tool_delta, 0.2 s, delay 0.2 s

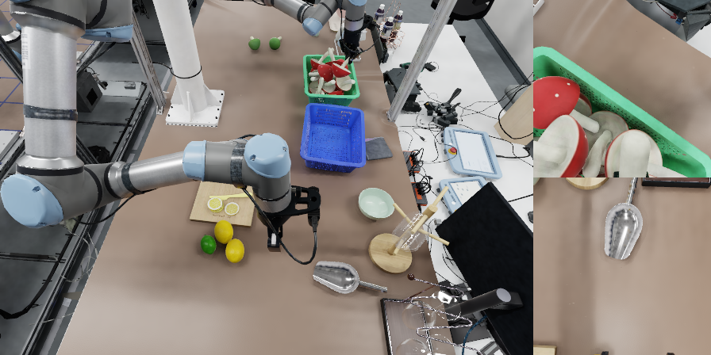R 33 679 294, 9 99 -6, -8 -5 -100, 52. L 398 791 1242, 14 99 9, 53 0 -85, 20. Camera 1011, 1 82 58, 100 -1 0

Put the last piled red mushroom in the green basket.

R500500500500500500499 L499504523500500500481
